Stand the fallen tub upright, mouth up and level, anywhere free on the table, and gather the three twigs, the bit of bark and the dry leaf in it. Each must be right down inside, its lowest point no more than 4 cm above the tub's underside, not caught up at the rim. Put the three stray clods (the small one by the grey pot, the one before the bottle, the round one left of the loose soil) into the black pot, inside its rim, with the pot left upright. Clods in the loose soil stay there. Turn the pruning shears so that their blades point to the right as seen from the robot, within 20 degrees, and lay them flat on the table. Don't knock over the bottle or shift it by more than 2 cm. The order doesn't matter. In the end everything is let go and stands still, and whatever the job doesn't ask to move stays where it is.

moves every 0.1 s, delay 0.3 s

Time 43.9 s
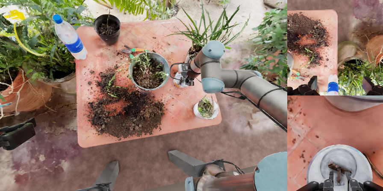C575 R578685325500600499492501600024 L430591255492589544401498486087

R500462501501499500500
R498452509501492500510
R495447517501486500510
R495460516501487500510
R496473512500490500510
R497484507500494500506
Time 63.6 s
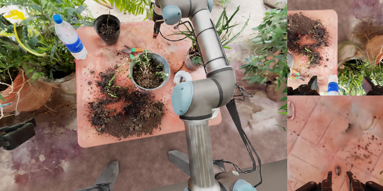C575 R536683402500600499486499401030 L430591255492589544401498486087

R500503501
R500510501
R500517501
R499522500
R499524500
R499522499
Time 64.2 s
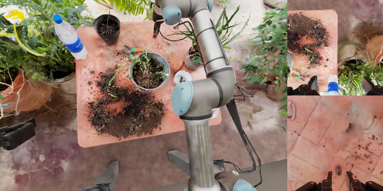C575 R536683402500600500486500401030 L430591255492589544401498486087

R500519499
R500516498
R500513499
R500510499
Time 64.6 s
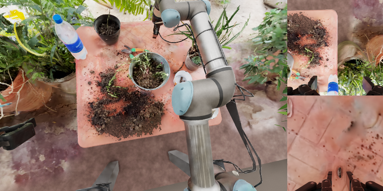C575 R536687402500600500486500401030 L430591255492589544401498486087

R500508499499499500470
R500507499499499500470
R500506499499499500470
R500505499
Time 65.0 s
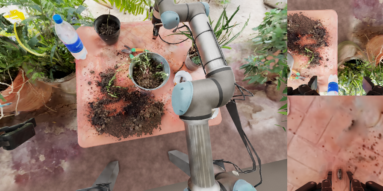C575 R536689402500600500486500401030 L430591255492589544401498486087

R500504499500500500477
R500502499500500500491
hold
hold
